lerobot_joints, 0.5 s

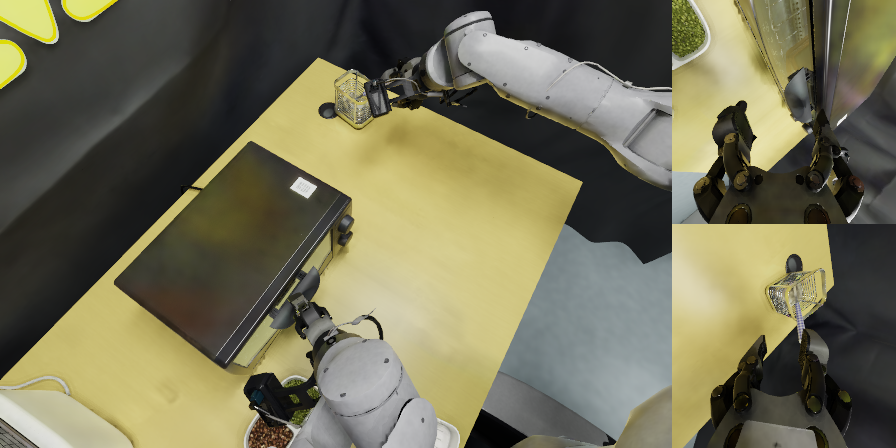R joints -44 -35 60 -72 -80 -42 42, 570 -513 159, 58 -15 -80, 67 -46 58, 47. L joints 6 -63 6 -111 -122 14 68, 426 2 185, 54 -19 -82, 77 -28 57, 83. Camera 327 67 765, 25 -36 -90, -83 -56 0
{"right_j1.pos": -43.8, "right_j2.pos": -35.1, "right_j3.pos": 59.8, "right_j4.pos": -72.4, "right_j5.pos": -79.8, "right_j6.pos": -42.4, "right_j7.pos": 42.5, "right_grip.pos": 39, "left_j1.pos": 6.2, "left_j2.pos": -63.2, "left_j3.pos": 6.1, "left_j4.pos": -111.1, "left_j5.pos": -122.0, "left_j6.pos": 14.4, "left_j7.pos": 68.3, "left_grip.pos": 69}

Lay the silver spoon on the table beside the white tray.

{"right_j1.pos": -34.8, "right_j2.pos": -35.3, "right_j3.pos": 49.6, "right_j4.pos": -66.1, "right_j5.pos": -87.0, "right_j6.pos": -45.0, "right_j7.pos": 37.8, "right_grip.pos": 40, "left_j1.pos": 6.2, "left_j2.pos": -63.2, "left_j3.pos": 6.1, "left_j4.pos": -111.1, "left_j5.pos": -122.0, "left_j6.pos": 14.4, "left_j7.pos": 68.3, "left_grip.pos": 70}
